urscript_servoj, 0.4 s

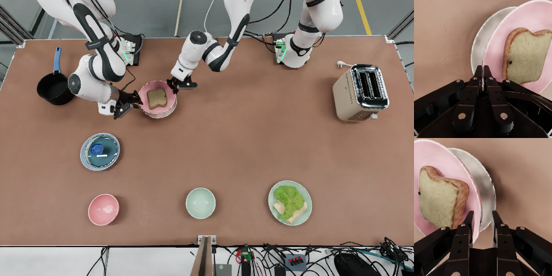R joints 20 1 -2 -151 37 138 -44, 336 -341 92, -25 34 -90, 46 -78 -42, 28. L joints -82 37 11 -108 -30 167 -63, 260 -156 92, 11 -41 -91, 25 -87 42, 5. Camera 863 22 1042, -34 -1 -94, 0 100 -1
servoj([0.3415, 0.0259, -0.0284, -2.6338, 0.6529, 2.4016, -0.7706]) # right
rq_move(174) # right
servoj([-1.4321, 0.6401, 0.1842, -1.8865, -0.5187, 2.9201, -1.1018]) # left
rq_move(241) # left

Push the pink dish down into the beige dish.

servoj([0.3477, 0.0238, -0.0220, -2.6512, 0.7173, 2.4443, -0.8222]) # right
rq_move(173) # right
rq_move(255) # left
